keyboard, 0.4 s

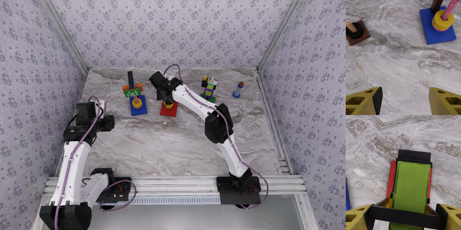R -29 828 603, 0 85 53, 100 2 -3, 60. L -314 757 417, -2 77 64, 100 0 3, 47. Camera 957, -1 86 50, 100 1 0

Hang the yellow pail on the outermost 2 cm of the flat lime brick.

R> z33 L> x1
